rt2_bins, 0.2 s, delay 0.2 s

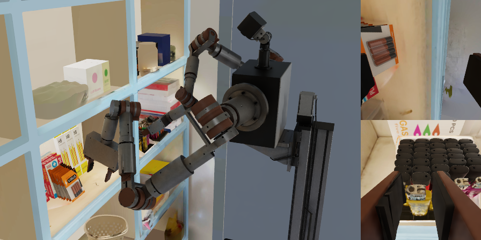R 486 -10 117, 81 2 -58, 2 -100 0, 22. L 459 439 120, 31 -2 -95, -95 3 -31, 72. Camera -332 1594 830, 35 -87 -34, -93 -37 0

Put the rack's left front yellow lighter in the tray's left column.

0 131 126 121 128 128 127 202 128 128 128 128 128 128 1
